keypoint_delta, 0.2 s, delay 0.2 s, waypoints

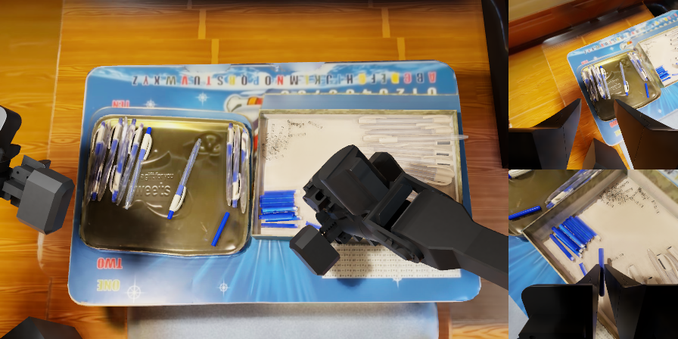R 108 863 225, -33 89 33, 70 -1 72, 4. L -264 669 234, 24 83 50, 90 0 -44, 38. Camera 913, 0 95 31, 100 0 0

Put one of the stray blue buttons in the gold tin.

R436482502492496498484496494 L502500500494500503501500498
